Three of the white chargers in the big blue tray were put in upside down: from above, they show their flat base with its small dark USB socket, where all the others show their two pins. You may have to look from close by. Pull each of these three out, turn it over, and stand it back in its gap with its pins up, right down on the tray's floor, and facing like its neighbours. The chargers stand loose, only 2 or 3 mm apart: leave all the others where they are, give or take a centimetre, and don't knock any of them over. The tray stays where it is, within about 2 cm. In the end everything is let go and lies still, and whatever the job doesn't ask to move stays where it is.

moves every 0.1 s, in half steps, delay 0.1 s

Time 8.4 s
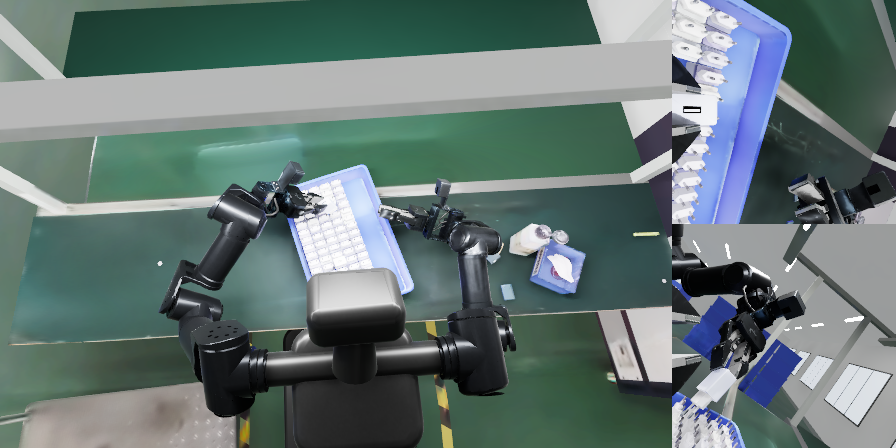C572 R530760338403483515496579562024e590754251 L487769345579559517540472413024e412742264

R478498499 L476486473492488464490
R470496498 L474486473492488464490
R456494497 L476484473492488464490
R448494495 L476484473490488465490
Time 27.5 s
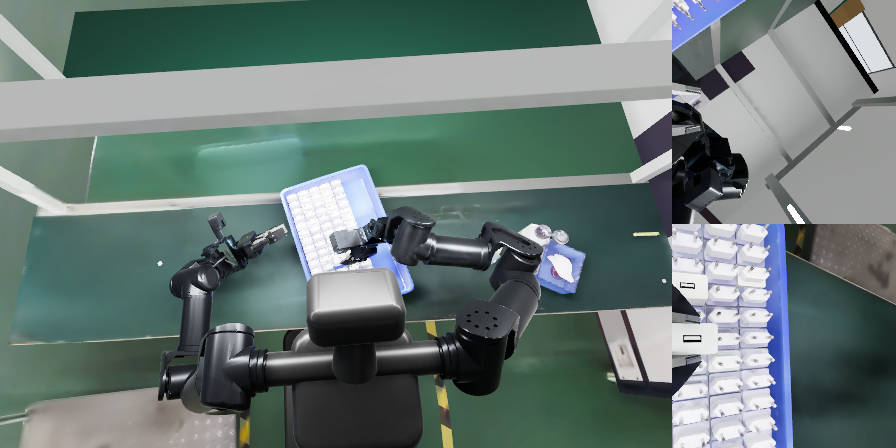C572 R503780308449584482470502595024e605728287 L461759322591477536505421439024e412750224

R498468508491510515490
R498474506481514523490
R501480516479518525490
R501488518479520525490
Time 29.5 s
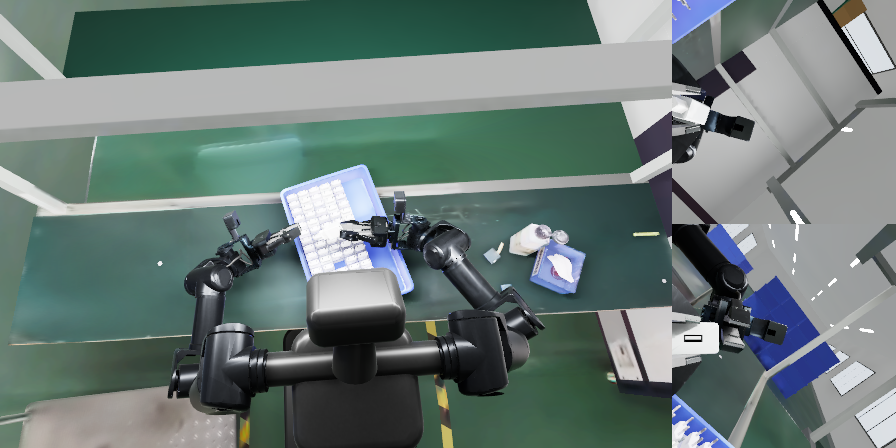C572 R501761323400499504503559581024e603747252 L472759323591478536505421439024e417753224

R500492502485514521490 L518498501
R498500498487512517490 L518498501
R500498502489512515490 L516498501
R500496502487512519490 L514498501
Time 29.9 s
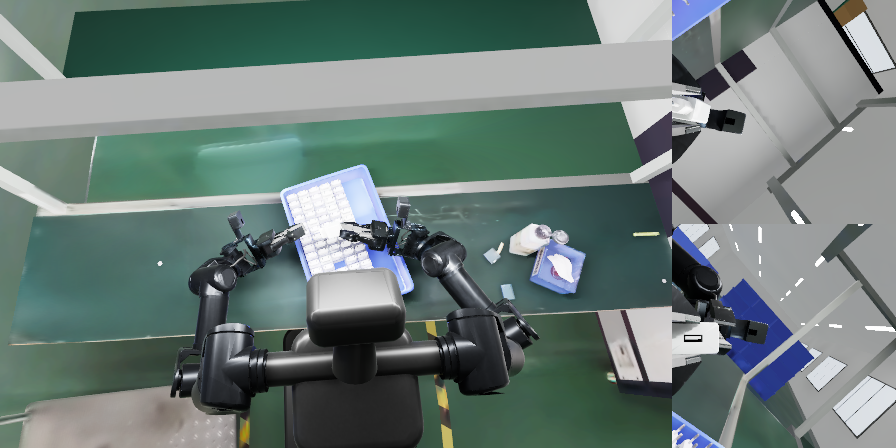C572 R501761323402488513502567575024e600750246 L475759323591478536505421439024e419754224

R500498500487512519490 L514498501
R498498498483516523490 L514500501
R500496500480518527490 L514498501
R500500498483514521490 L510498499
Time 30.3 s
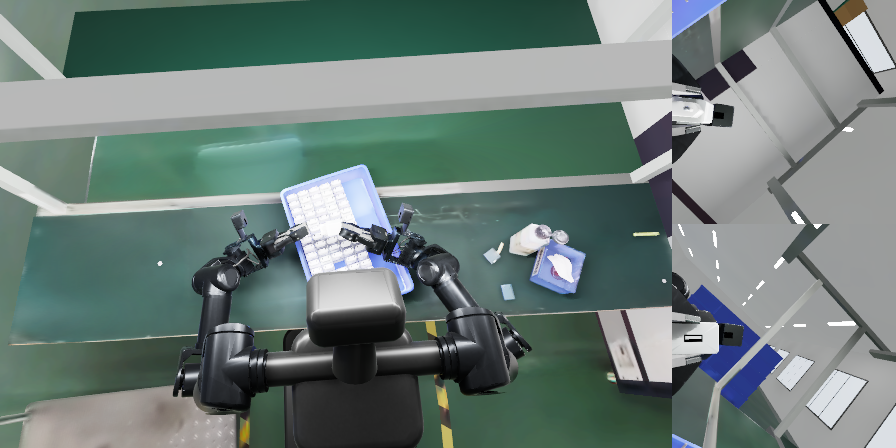C572 R501760324406476525498574567024e596752240 L477759324591478536505421439024e420754224

R500500500489512515490e468512466 L508498500
R500496502494506508490e477508479 L504500500
hold
R502496502
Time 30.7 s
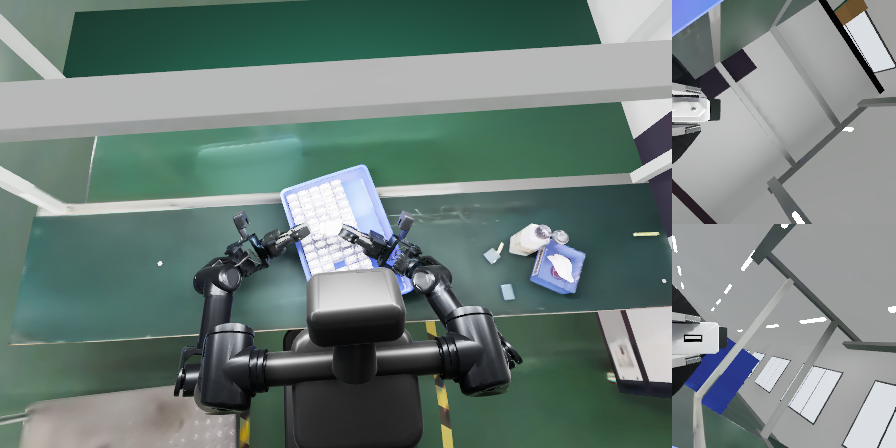C572 R501761324410470533496579561024e591754234 L478759324591478536505421439024e421754225

R500496500
R500496502
R500496502
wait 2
L508500502
L516500501
L520500501
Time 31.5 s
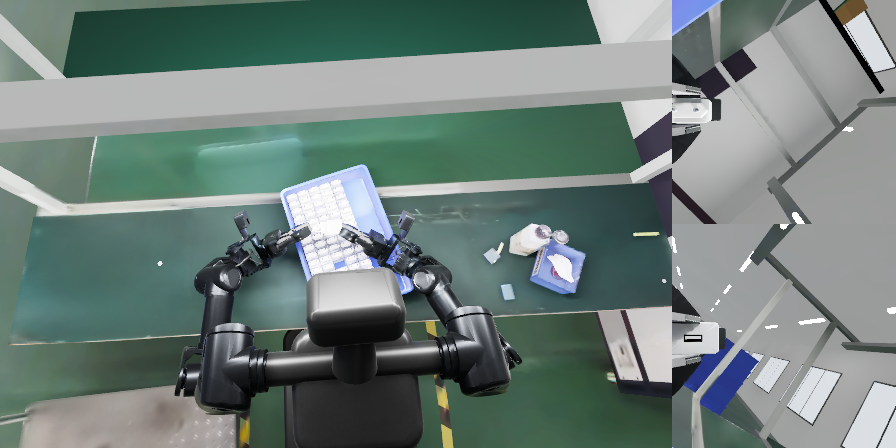C572 R501760324410470533496579561024e591754234 L479759324591478536505421439024e421755225

L518498501
L514498501
L512498501
L512500499
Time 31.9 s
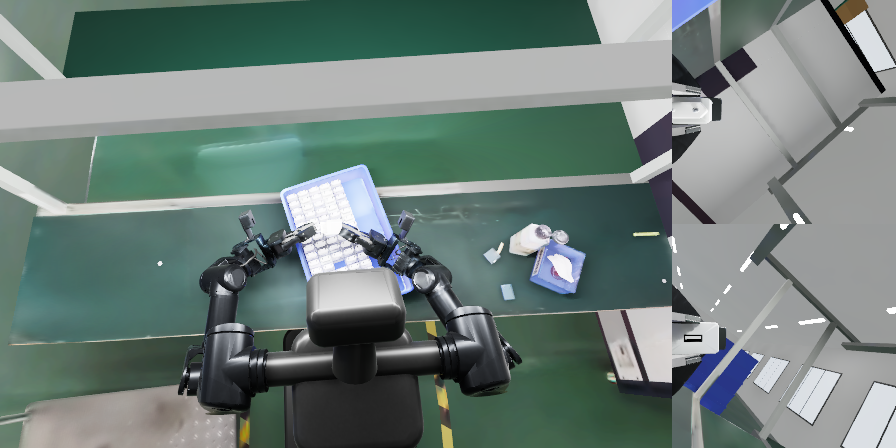C572 R501760324410470533496579561024e591754234 L483759324591477536505421439024e423755225

L512500499
L512500501
L510500501
L504498502500500500476
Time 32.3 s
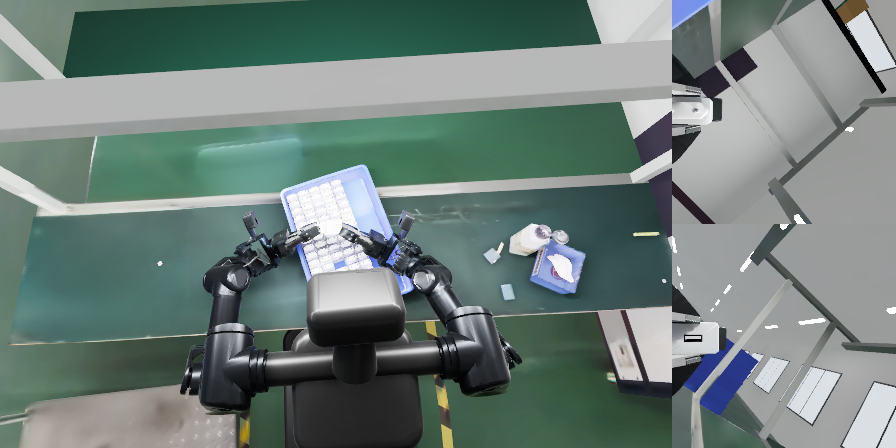C572 R501760324410470533496579561024e591754234 L485759324591477536505421439024e424756225

L500498500500500500476e490496501
L500498500502500500487
hold
hold
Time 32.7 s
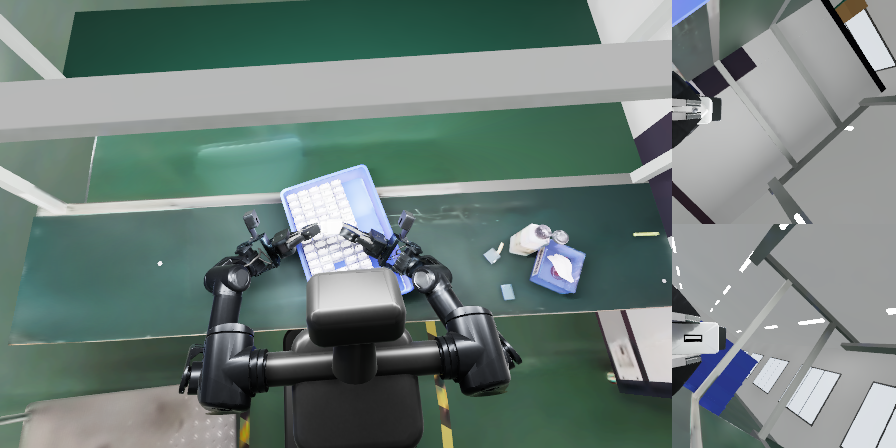C572 R502760324411469533496579562024e591754234 L485759324590477536505421439004e423755225

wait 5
R500500498500500500515
R500500498500500500515
R512500499500500500513 L496500498500502502497
R524500503500500500505 L490500499500502506497
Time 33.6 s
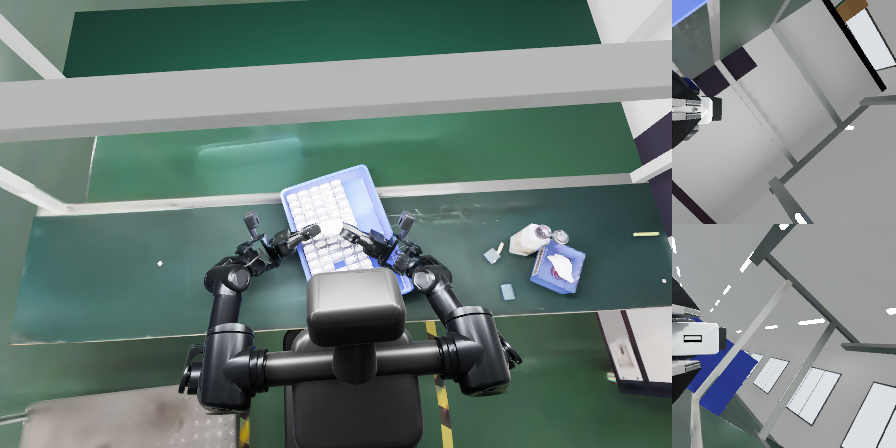C572 R502760324411469533495579561035e591754234 L485759324591477536504421439004e423755225

R538500504 L492502498505504518497
R546502505 L498500496508508528497
R548502505 L504498494510512533497
R546502505500498496500 L508500494510512535497
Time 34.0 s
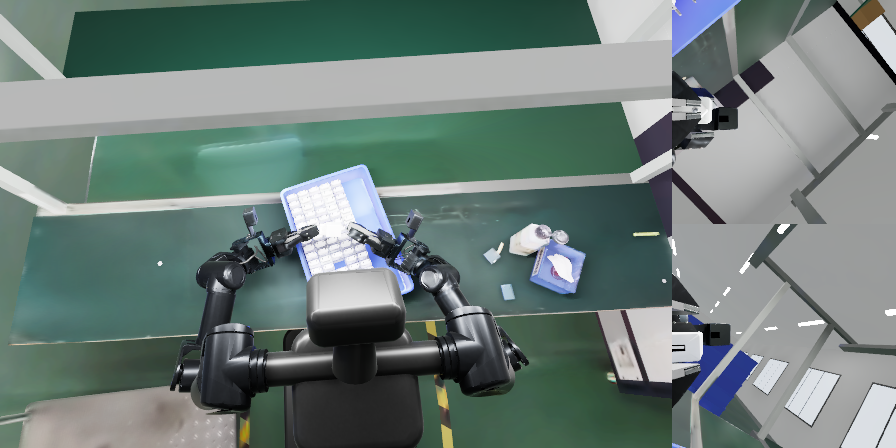C572 R508760324411469532495579562038e595753234 L485760323595490531513424436004e418753227

R546502507500496496485 L510498493510512535497
R547500509500498496485 L510498493512512535497
R545500509500498496490 L512498491512512535497
R545498507502496496500 L513500487510512535497
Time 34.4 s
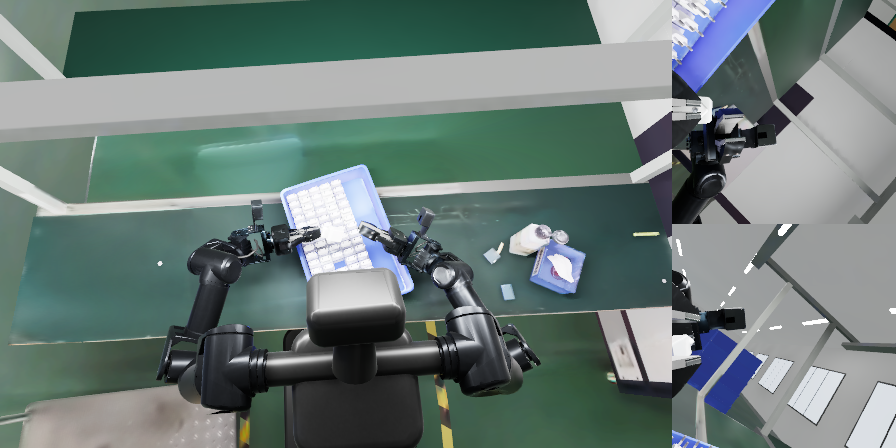C572 R516759325409471530495579561025e600750235 L486761321596514523526434430004e411750232

R543500508 L517502485512514535497
R541500510502498496500 L519502485512514535497
R537500508 L521502483510512535497
R537498508500498496500 L521500483512512535497
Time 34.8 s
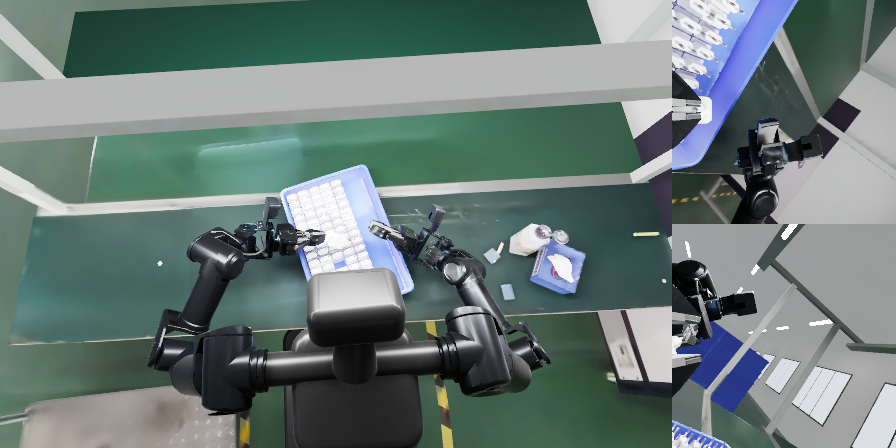C572 R524759326408473528495579561024e605747237 L489763318591538516536447423004e406746239

R534498506 L521500483512514533497
R533498508502498498500e510494505 L521500485512514533497
R528500506 L521500485512514535497
R529498508500500498500 L523498485512514535497
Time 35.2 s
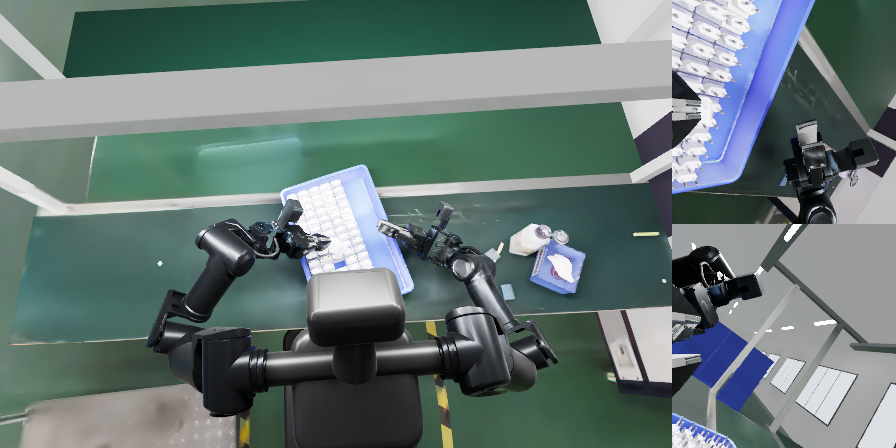C572 R529759327407474526495579561024e607745238 L492766314579560512541462417004e406744249

R526498506 L525496487512514533497
R524498507502498498500 L525496487512514533497e497454594
R520500505 L523498489512514533497
R520500505 L512504493512512539497e496420610
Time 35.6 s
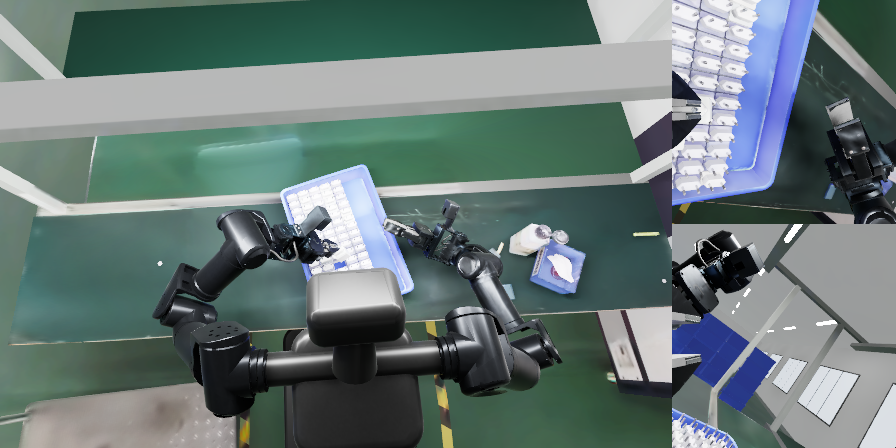C572 R533759327407475525495579561024e609744239 L498766309564576510540478411004e409740264

R518500505500500498500 L514506493512512539497e516426605
R516498505 L514508493510512539497
R512498503 L512518495508510528497
R510498503 L508526502505508516497
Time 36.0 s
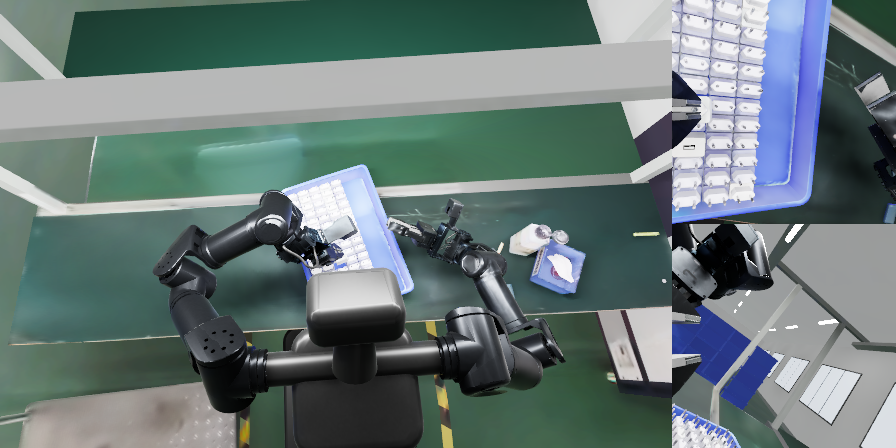C572 R536759328406476524495579561024e610743239 L500768307543590511537494407004e412727282

R508500502 L504526498503504510497e497472520
R508498502500498498500 L504520498502502506497e491464521
R508498502 L496510502502502506497
R506498504 L498508500
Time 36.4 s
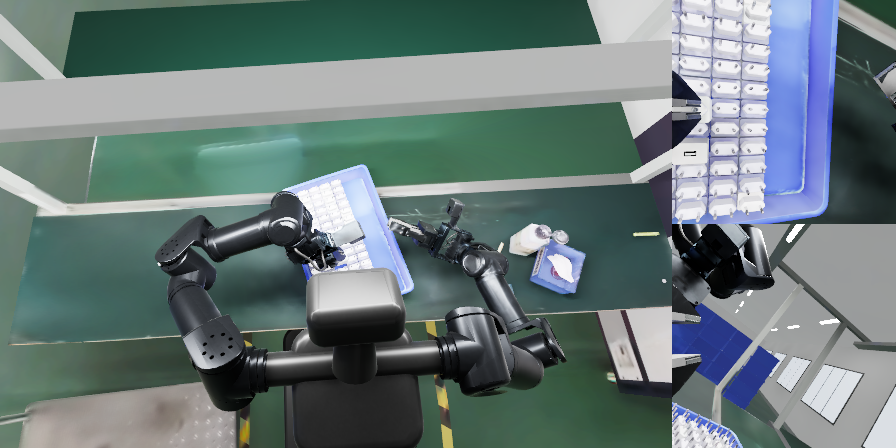C572 R537759328406476524495579561024e611743240 L501773307537592512535498406004e413723287

R506500504 L502510502502502502497
R506498504 L502512498e491474511
R504498502 L504512496e487464515
L494510502
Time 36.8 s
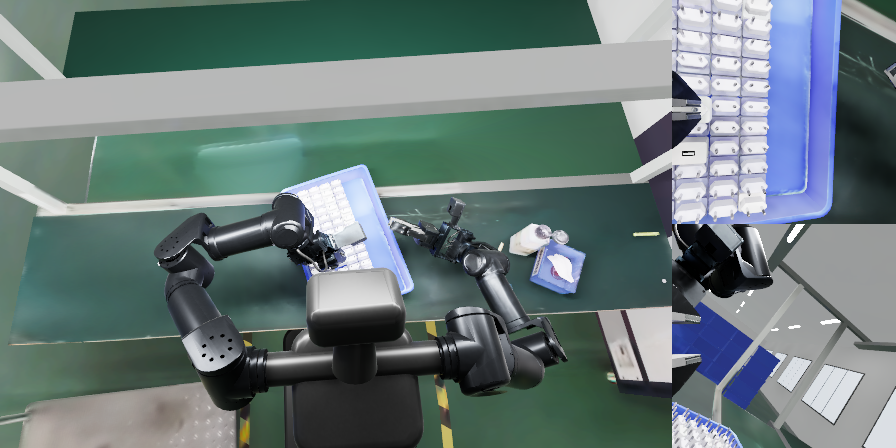C572 R537759328406476524496579561024e611743240 L501775307536593512534498406004e412721288

L498508502502502504497
Le500484508
Le498484508
hold
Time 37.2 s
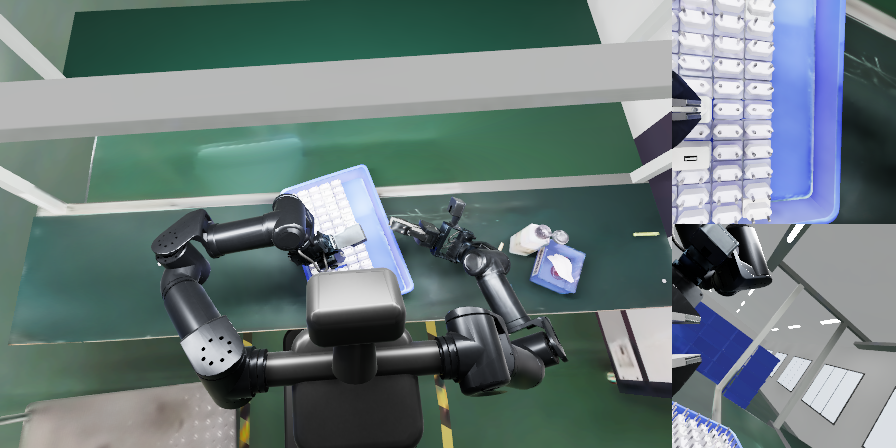C572 R537759328406476524496579561024e611743240 L501777307534593512533500406004e412717289

hold
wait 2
L500504498
L498508496
L498512496
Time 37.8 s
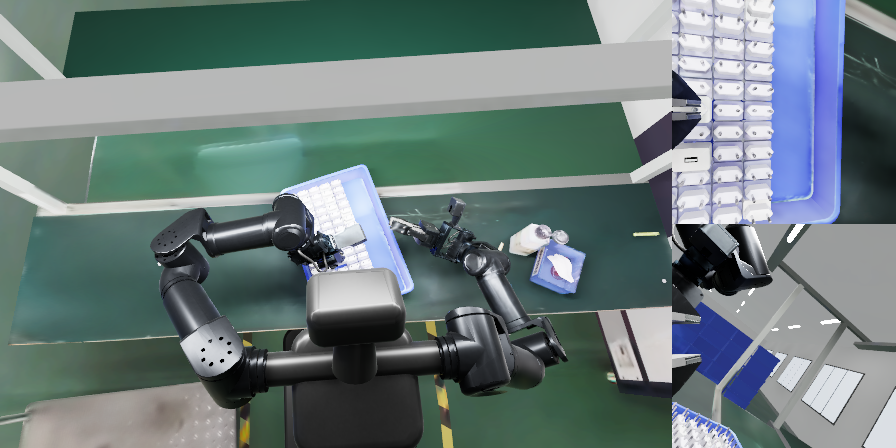C572 R537759328406476524496579561024e611742240 L501777307534593513533501406004e411716290

L500514498e492484504
L500514498e492478506
L494512502
L498512500
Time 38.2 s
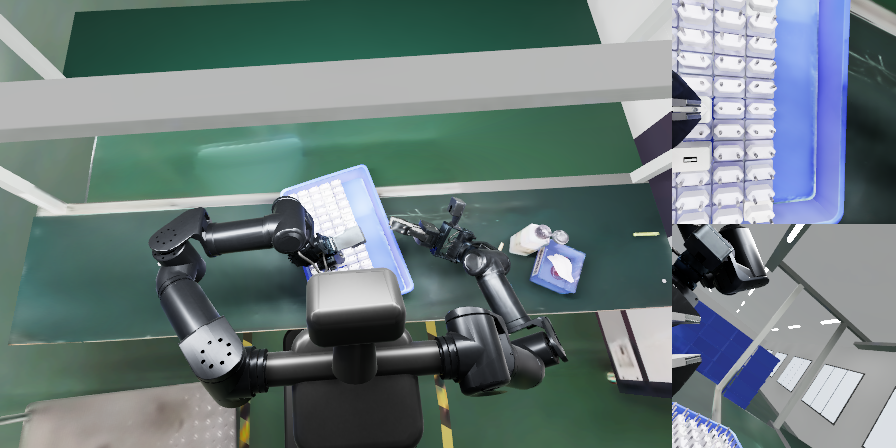C572 R537759328406476524496579561024e611742240 L501780307535593512533500406004e410715290

L500512500
L500512498
L500514500
L500514500e498492502
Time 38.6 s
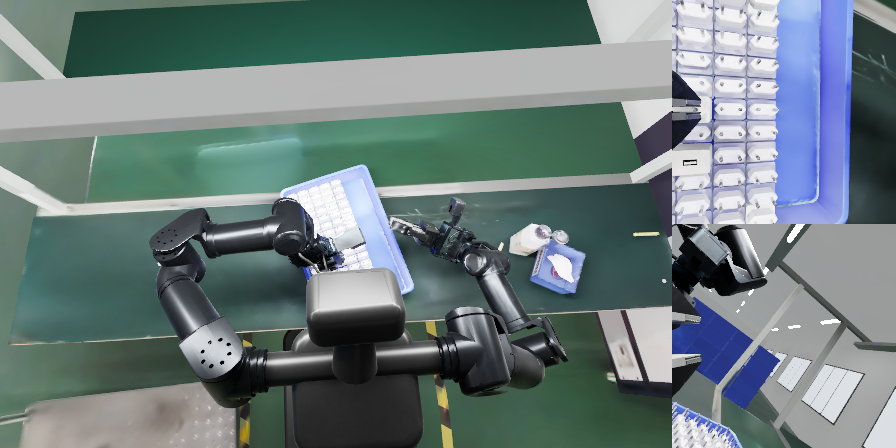C572 R537759328406476524496579561024e611742240 L501782307535593513533501406004e410715290

L500514500e496490502
L496514502
L498512502
L498514500
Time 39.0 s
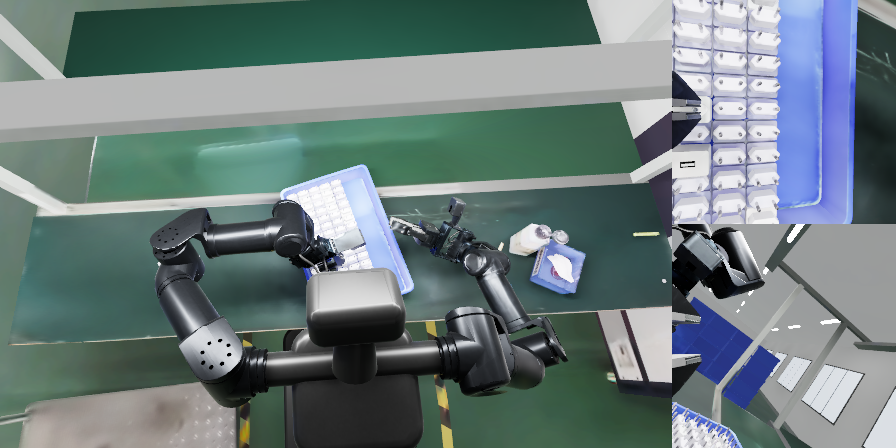C572 R537759328406476524496579561024e611742240 L501784306535593512533500406004e410714290

L498514500
L498514500
L500514500
L500516500
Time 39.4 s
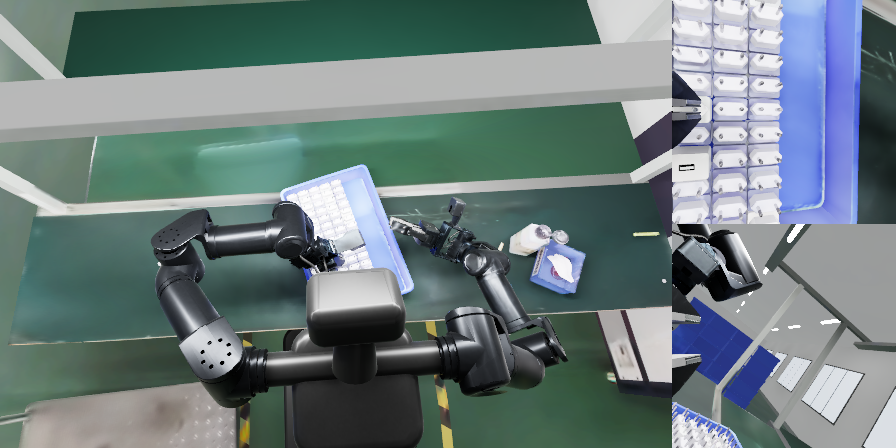C572 R537759328406476524496579561024e611742240 L501786307535593513533501406004e410715289

L500514500
L500514500
L500514500
L500514498
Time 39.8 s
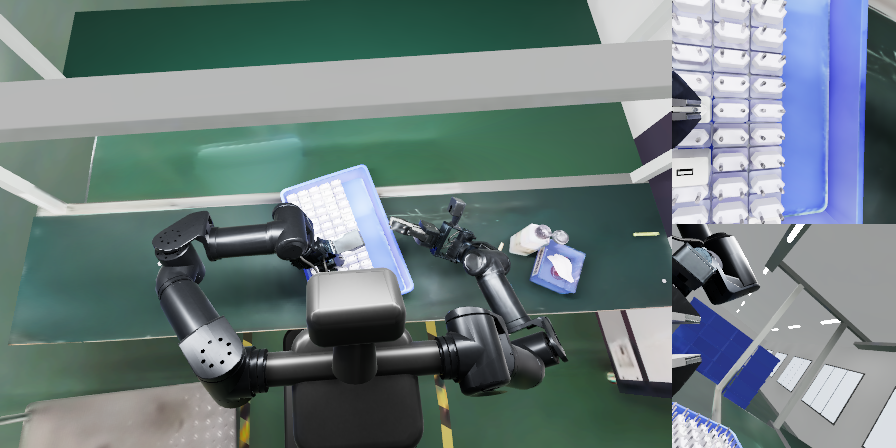C572 R537759328406476524496579561024e611742240 L500789307535593513533501406004e410716289

L500514498
L500514500
L500514500
L502514500
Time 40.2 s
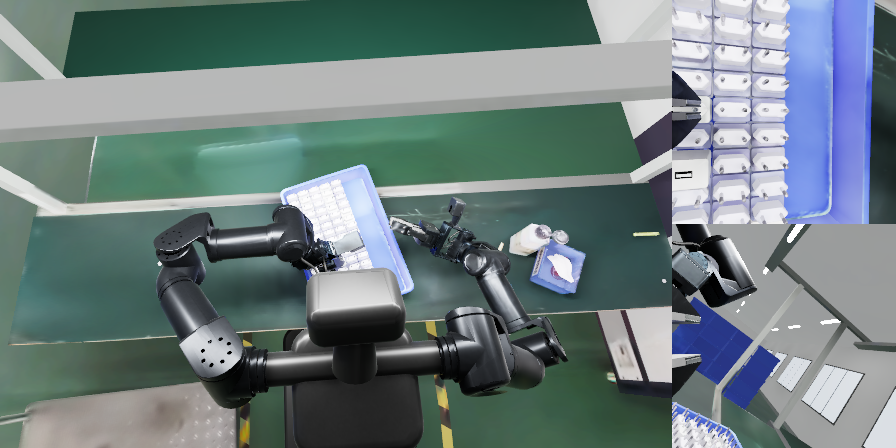C572 R537759328406476524496579561024e611742240 L500791307535593513533501406004e410717288

L502514498
L502514498
L502514498
L502512498
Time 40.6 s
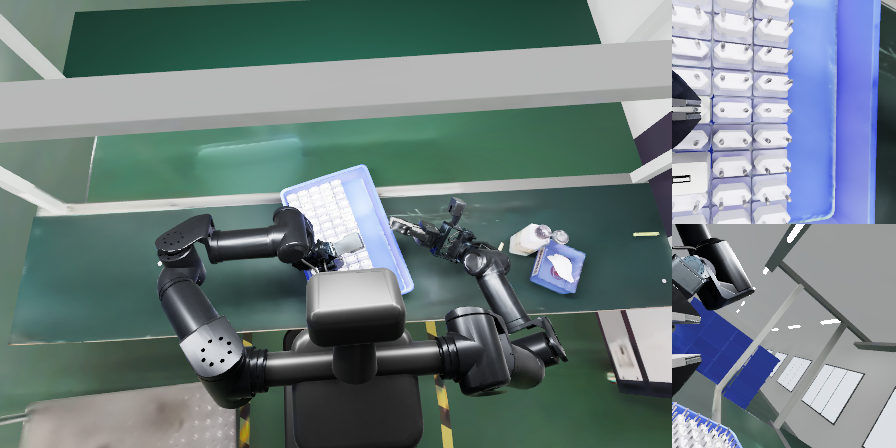C572 R537759328406476524496579561024e611742240 L500794307534593513533501406004e410718288

L502508500
L502504500
hold
hold
